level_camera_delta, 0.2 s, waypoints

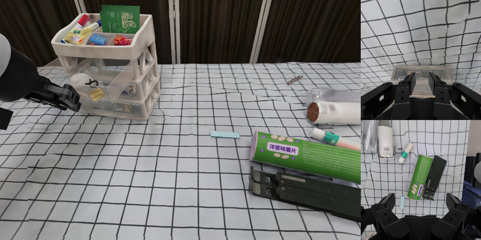R 278 63 254, 0 100 -1, -1 -1 -100, 85. L -239 234 317, 12 84 53, -98 0 22, 26. Camera 378, -2 67 74, 100 3 0

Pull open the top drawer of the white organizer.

L498504490497500500485
